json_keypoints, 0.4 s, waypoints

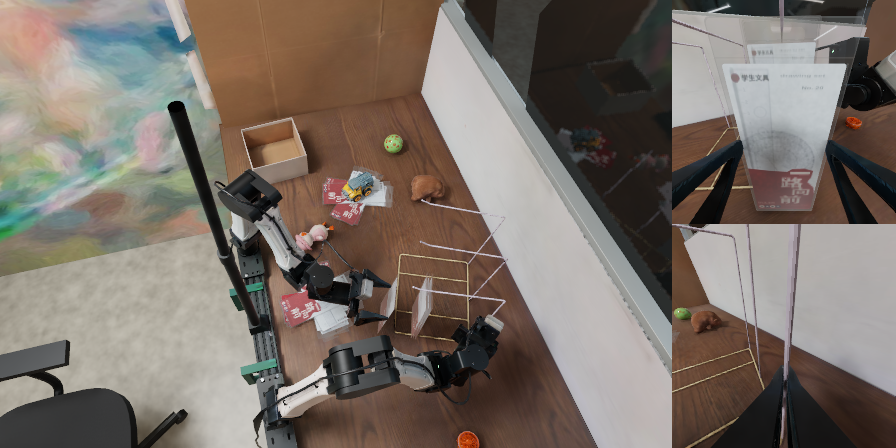R 568 -175 149, 78 61 -16, 62 -79 -1, 3. L 323 -77 181, 92 -39 -11, -39 -92 -4, 83. Camera 101 -458 1240, 13 51 -85, 97 -24 0
{"right": {"points": [475.2, -248.2, 167.8, 561.3, -166.0, 148.8, 575.5, -184.1, 148.4]}, "left": {"points": [213.3, -30.2, 193.9, 303.0, -123.7, 179.2, 343.3, -29.4, 183.0]}}

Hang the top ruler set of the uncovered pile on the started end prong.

{"right": {"points": [475.5, -249.3, 168.3, 562.2, -167.8, 149.3, 574.5, -183.6, 149.0]}, "left": {"points": [223.7, -39.5, 215.9, 318.3, -126.3, 211.4, 352.0, -41.3, 212.5]}}
